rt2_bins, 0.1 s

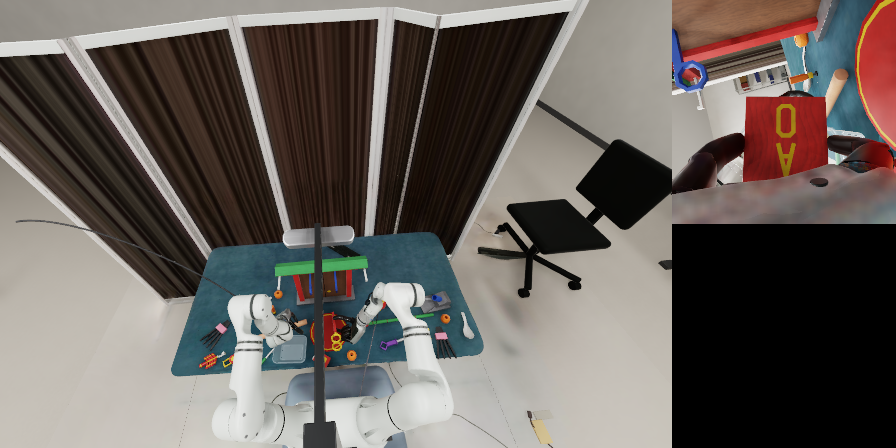R 357 -12 136, 45 88 -15, -28 -2 -96, 65, tips 0 91 124, -9 145 139, -14 82 80, -29 82 69, -48 84 66. L 379 155 89, -14 -68 -72, 79 36 -49, 79, tips -1 78 128, 11 147 140, 14 82 76, 29 81 63, 47 85 58. Camera -106 -20 1255, 69 -2 -73, -7 -100 -4

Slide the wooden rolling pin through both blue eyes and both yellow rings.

0 128 128 128 128 128 128 200 128 128 128 128 128 128 128 128 128 128 128 128 128 128 128 130 129 125 139 125 121 28 128 128 128 128 128 128 128 128 128 128 128 128 128 128 128
